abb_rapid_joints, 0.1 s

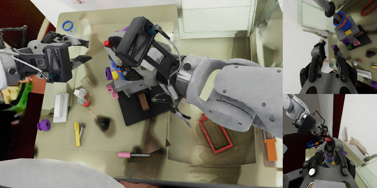R joints 12 -29 -34 -124 -18 -1 -25, 364 -1 359, 36 93 1, 93 -36 -1, 11. L joints -35 -29 50 -129 56 3 -9, 393 89 287, 50 -67 -54, -74 0 -68, 24. Camera 105 -205 847, 31 25 -92, 11 -97 -23
T_ROB_R: MoveAbsJ [12.0,-29.3,-33.8,-124.5,-17.8,-1.4,-24.8], vmax, fine, tool0;
T_ROB_R: g_MoveTo 10.9;
T_ROB_L: MoveAbsJ [-35.2,-28.6,50.4,-129.4,56.4,3.4,-8.8], vmax, fine, tool0;
T_ROB_L: g_MoveTo 24.4;

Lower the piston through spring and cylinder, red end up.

T_ROB_R: MoveAbsJ [11.6,-29.5,-34.0,-124.1,-18.1,-1.5,-25.3], vmax, fine, tool0;
T_ROB_R: g_MoveTo 0.0;
T_ROB_L: g_MoveTo 24.7;
